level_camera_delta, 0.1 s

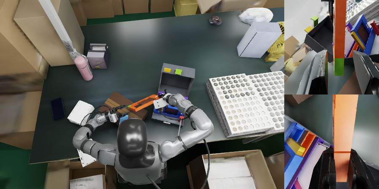R 82 913 468, -45 75 48, -30 -63 71, 14. L -108 931 404, 94 -10 32, 31 63 -72, 33. Camera 1120, -2 88 47, 100 2 0

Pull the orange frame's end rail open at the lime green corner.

R500500500500500500486 L511499503501500500499
